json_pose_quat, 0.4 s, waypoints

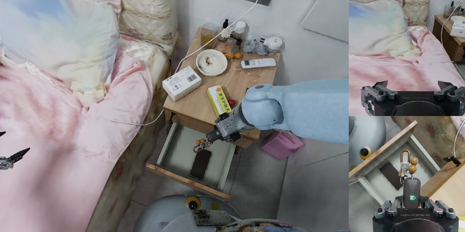R 365 -67 55, 9 17 -98, 85 49 16, 35. L 299 572 138, 70 -40 -59, -48 -88 2, 104. Camera 122 79 807, 38 1 -93, 3 -100 0
{"right": {"position": [0.365, -0.067, 0.055], "rotation": [0.005, -0.494, -0.864, -0.096], "gripper": 0.035}, "left": {"position": [0.299, 0.572, 0.138], "rotation": [0.120, 0.866, -0.214, 0.435], "gripper": 0.104}}

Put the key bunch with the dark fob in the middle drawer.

{"right": {"position": [0.357, -0.024, -0.100], "rotation": [-0.004, -0.308, -0.946, -0.103], "gripper": 0.000}}
